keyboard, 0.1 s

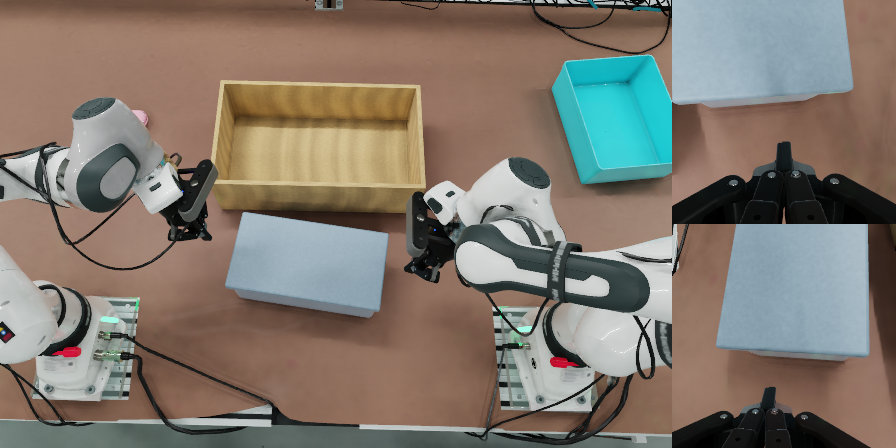R 172 968 271, -38 91 -17, 9 22 97, 0. L -259 967 340, 31 91 -29, -25 -21 -94, 0. Camera 1134, 2 93 36, 100 -2 0

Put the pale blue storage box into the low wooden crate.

R> a4 f11 w1 L> d5 f11 x1
